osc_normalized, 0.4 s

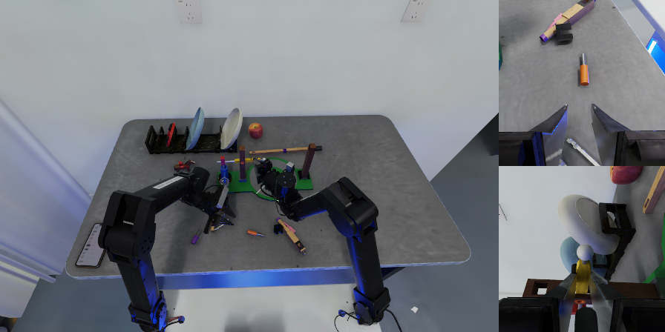R 489 -1 125, 87 50 -2, 1 -4 -100, 14. L 286 88 60, -17 -69 -70, -95 29 -5, 25. Camera -106 49 832, 63 -3 -78, -4 -100 1

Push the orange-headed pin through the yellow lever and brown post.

[0.000, 0.000, 0.000, 0.000, 0.000, 0.000, 1.00, -0.022, -0.066, -0.060, -0.015, 0.015, 0.009, 0.44]
